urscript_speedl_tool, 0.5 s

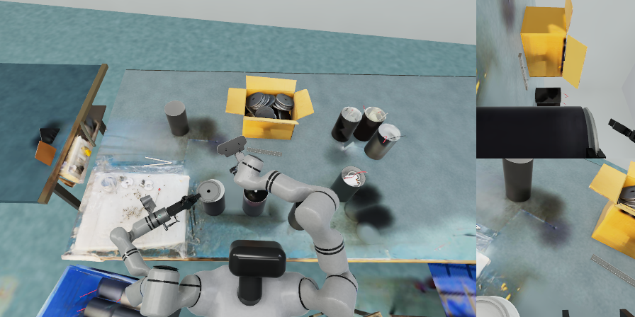R 30 915 535, -4 85 53, 90 -20 39, 63. L -145 1019 449, 84 0 54, 0 -100 0, 3. Camera 1189, 1 85 53, 100 -2 0

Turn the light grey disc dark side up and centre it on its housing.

speedl(in_tool([0.000, 0.000, 0.000, 0.00, 0.00, 0.00]), a=5) # right
rq_move(1) # right
speedl(in_tool([0.000, 0.094, 0.000, -0.01, 0.00, 0.45]), a=5) # left
rq_move(255) # left
